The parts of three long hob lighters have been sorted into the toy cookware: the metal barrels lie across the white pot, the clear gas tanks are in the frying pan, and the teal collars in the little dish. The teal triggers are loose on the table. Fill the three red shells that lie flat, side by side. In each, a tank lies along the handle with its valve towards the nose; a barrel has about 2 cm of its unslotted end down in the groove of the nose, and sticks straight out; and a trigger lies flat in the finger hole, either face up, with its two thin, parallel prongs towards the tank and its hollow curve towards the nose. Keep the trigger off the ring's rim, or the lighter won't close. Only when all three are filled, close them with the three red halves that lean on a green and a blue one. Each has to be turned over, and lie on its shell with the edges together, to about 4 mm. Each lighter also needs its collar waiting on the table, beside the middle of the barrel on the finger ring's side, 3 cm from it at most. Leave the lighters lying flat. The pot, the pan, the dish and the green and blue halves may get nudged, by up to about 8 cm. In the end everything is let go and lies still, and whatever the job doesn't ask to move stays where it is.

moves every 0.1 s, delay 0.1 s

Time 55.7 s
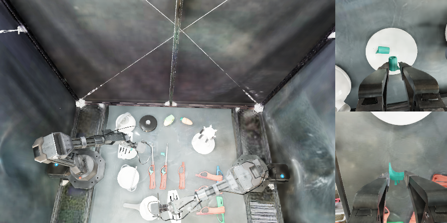C565 R521802260498600500508500600021 L458802331506600500484500401015

R516497560500565499490 L542494495500492492490
R516500559500566499490 L543496496500492491490
R517504559500566498490 L543498496499491491490
R518506559501566498490 L543498496499490491490
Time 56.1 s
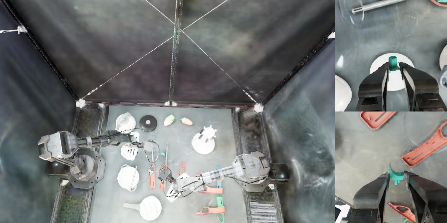C565 R526801282499600501580500560021 L470802329513599500495501400015

R517509556501563498490 L541499495499491492490
R516510553501559498490 L539500495499492492490
R513511538501542498490 L531499497499494493490
R510510527500528498490 L524498498499495494490
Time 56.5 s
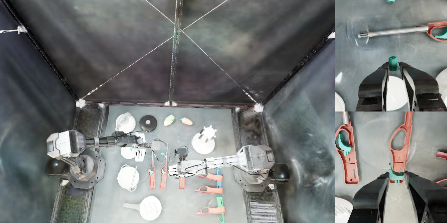C565 R531802301501600502600499491021 L480803328520598501505500400015

R507508513500514498490 L516497500500497496490
R505506505500506499490 L512496500500499497490
R503506502 L510494501
R503506502 L509494501
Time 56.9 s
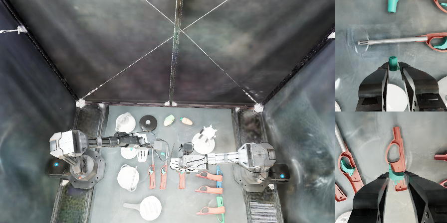C565 R532802303500600501598500481021 L482804328521598500507499400015

R503505501 L509494501
R504506501 L508494501
R502505501 L506496501
R502505501 L504498500
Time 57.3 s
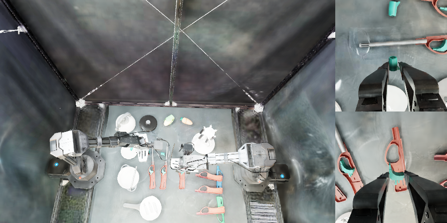C565 R532803303501600501598499480021 L484803328523597501507499400015

R501504502 L503498500
R502504501
R501503500
R500503500
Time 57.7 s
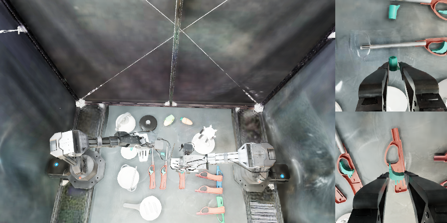C565 R532803304501600501598499480021 L484802328523597501507499400015

R500502499
hold
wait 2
R500507501 L498507498
R500514502 L497513498
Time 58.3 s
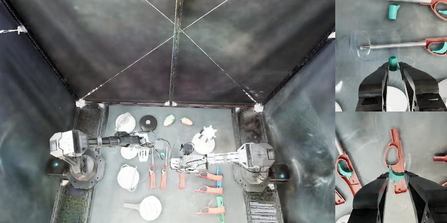C565 R533804304502600502598498480021 L485802328524597501507499400015

R500517503499500501490 L495518497500499500490
R500517503 L493521496
R501516502 L494519497
R501514500 L495518497
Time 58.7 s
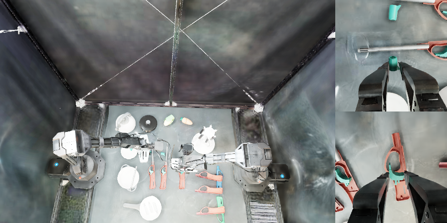C565 R532810305501600501598499479021 L485807328525597502508500400015

R501512500 L496515498
R500509500 L496513498
R501506500 L494511498
R501505499 L495508497
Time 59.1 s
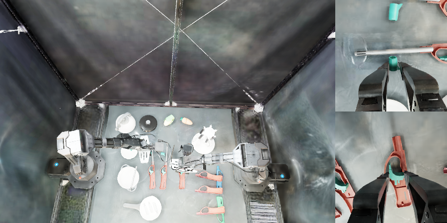C565 R532814305501600501598499479021 L486811328525597502508500400015

R500503500 L494507498
R500502499 L494505498
L494504498
L493504497
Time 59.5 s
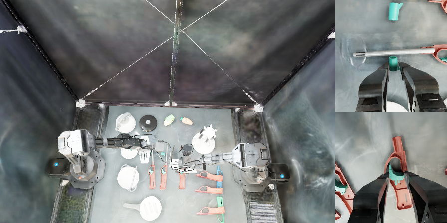C565 R532814305501600501598499479021 L486811328525597502508499400015

L494504498
L495503499
L497502499
hold
